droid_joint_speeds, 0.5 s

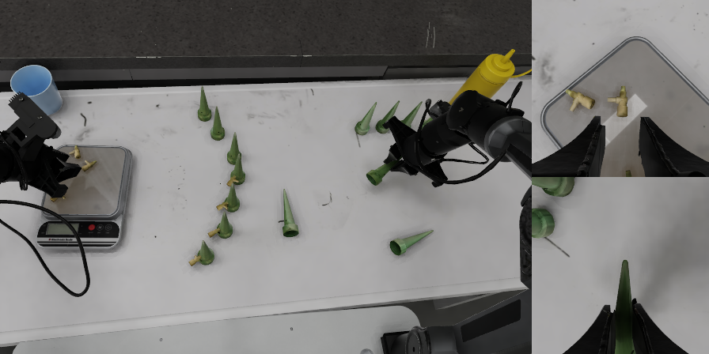R joints -13 101 -58 16 43 30, 342 -329 73, 23 12 -97, -76 -60 -25, 12. L joints 15 95 -49 -48 42 92, 348 270 84, 38 -40 -83, -73 -69 -1, 25. Camera 2 5 718, 44 -11 -89, -8 -99 9

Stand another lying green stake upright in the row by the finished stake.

[0.21, -0.22, 0.35, -0.13, -0.69, -0.14, 1.00, 0.00, 0.00, 0.00, 0.00, 0.00, 0.00, 0.76]
